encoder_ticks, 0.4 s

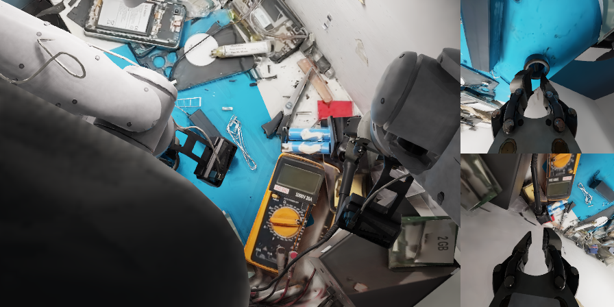R joints 45 -64 -55 -106 -116 -38 -38, 383 -167 189, 0 0 -100, -9 100 0, 22. L joints 11 -56 20 -111 27 0 -67, 252 108 34, -4 0 -100, -99 -10 4, 12. Camera 182 -65 934, 14 8 -99, 48 -88 0
2561,1318,1427,843,726,1617,1610,22,2174,1405,2278,784,2352,2052,1289,12

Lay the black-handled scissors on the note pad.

2459,1226,1492,936,799,1561,1667,22,2139,1438,2243,741,2301,2084,1247,12
